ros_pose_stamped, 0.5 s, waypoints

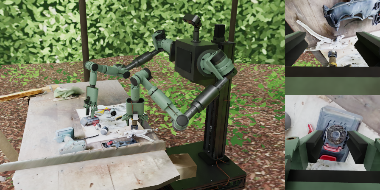R 650 -176 73, 17 10 -98, 50 -87 0, 37. L 457 232 151, -12 -38 -92, 95 -31 0, 70. Camera 943 1676 888, -32 -88 -34, -94 35 0
right_pose: {position: {x: 0.6496, y: -0.1757, z: 0.0729}, orientation: {x: -0.961, y: -0.257, z: -0.095, w: 0.026}}
right_gripper: {position: 0.0375}
left_pose: {position: {x: 0.4574, y: 0.2324, z: 0.1514}, orientation: {x: 0.794, y: 0.574, z: -0.162, w: 0.120}}
left_gripper: {position: 0.0695}

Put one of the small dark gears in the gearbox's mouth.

right_pose: {position: {x: 0.5246, y: -0.1096, z: 0.0883}, orientation: {x: -0.954, y: -0.300, z: -0.021, w: 0.006}}
right_gripper: {position: 0.0234}
left_pose: {position: {x: 0.4575, y: 0.2322, z: 0.1516}, orientation: {x: 0.794, y: 0.574, z: -0.162, w: 0.120}}
left_gripper: {position: 0.0709}
